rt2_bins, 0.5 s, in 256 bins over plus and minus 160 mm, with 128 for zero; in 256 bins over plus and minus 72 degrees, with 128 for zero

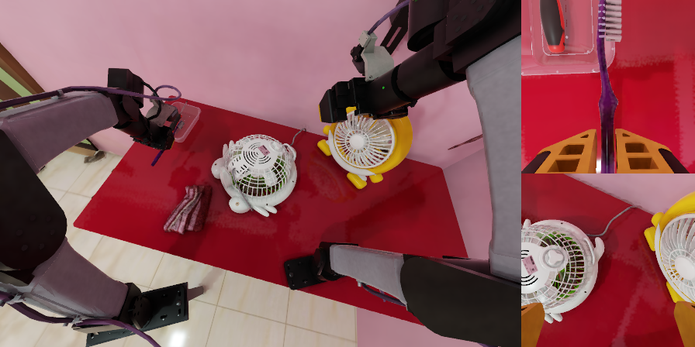R 280 -277 308, 48 1 -88, 0 -100 -1, 93. L 436 161 88, 36 -17 -92, -50 -87 -4, 9. Camera 25 -7 568, 46 -19 -87, -20 -97 10

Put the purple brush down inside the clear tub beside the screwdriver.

0 128 128 128 128 128 128 0 211 103 127 120 116 130 255
